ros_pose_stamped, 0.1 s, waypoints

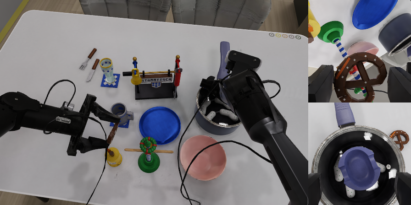R 471 -190 165, 50 -14 -86, -27 -96 0, 78. L 325 111 149, 16 -79 -59, 80 -25 54, 57. Camera 116 -37 698, 49 7 -87, 14 -99 0
right_pose: {position: {x: 0.4710, y: -0.1896, z: 0.1650}, orientation: {x: 0.954, y: -0.133, z: 0.267, w: 0.035}}
right_gripper: {position: 0.0776}
left_pose: {position: {x: 0.3246, y: 0.1112, z: 0.1488}, orientation: {x: 0.777, y: 0.439, z: -0.140, w: 0.429}}
left_gripper: {position: 0.0565}

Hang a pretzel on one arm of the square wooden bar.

right_pose: {position: {x: 0.4713, y: -0.1898, z: 0.1655}, orientation: {x: 0.952, y: -0.137, z: 0.271, w: 0.036}}
right_gripper: {position: 0.0777}
left_pose: {position: {x: 0.3063, y: 0.1073, z: 0.1517}, orientation: {x: 0.713, y: 0.484, z: -0.223, w: 0.455}}
left_gripper: {position: 0.0158}
